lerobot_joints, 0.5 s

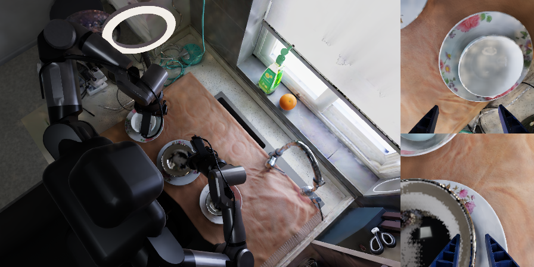R joints -38 -43 42 -113 105 -65 64, 294 27 66, -4 68 -74, 99 -9 -14, 25. L joints -107 82 -95 -131 -75 -78 -23, 250 236 168, -11 11 -99, -70 70 15, 59. Camera 167 -181 1129, 19 23 -96, 78 -63 0
{"right_j1.pos": -38.0, "right_j2.pos": -43.3, "right_j3.pos": 41.6, "right_j4.pos": -112.8, "right_j5.pos": 104.6, "right_j6.pos": -65.1, "right_j7.pos": 63.8, "right_grip.pos": 25, "left_j1.pos": -107.4, "left_j2.pos": 81.8, "left_j3.pos": -95.0, "left_j4.pos": -131.2, "left_j5.pos": -74.6, "left_j6.pos": -78.5, "left_j7.pos": -23.4, "left_grip.pos": 58}

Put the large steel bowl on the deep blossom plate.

{"right_j1.pos": -38.0, "right_j2.pos": -45.3, "right_j3.pos": 40.2, "right_j4.pos": -114.3, "right_j5.pos": 102.8, "right_j6.pos": -65.9, "right_j7.pos": 63.9, "right_grip.pos": 28, "left_j1.pos": -107.4, "left_j2.pos": 81.8, "left_j3.pos": -95.0, "left_j4.pos": -131.2, "left_j5.pos": -74.6, "left_j6.pos": -78.5, "left_j7.pos": -23.4, "left_grip.pos": 59}
